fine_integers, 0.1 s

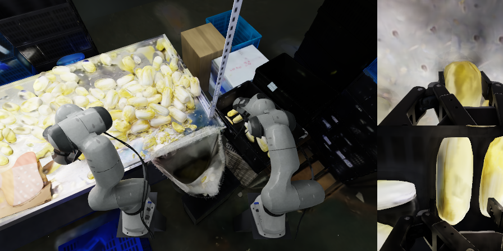R 723 -345 -164, 23 15 -96, 80 54 27, 72. L 296 769 16, 0 0 -100, -86 52 0, 48. Camera -174 44 1228, 50 3 -87, 1 -100 -3
72263,-34483,-16410,14074,26360,3577,7217,29574,76866,1643,15395,-27322,35,4758

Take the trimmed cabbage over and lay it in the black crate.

71730,-34437,-12906,14108,26452,3503,7175,29588,76882,2963,15401,-27312,35,708
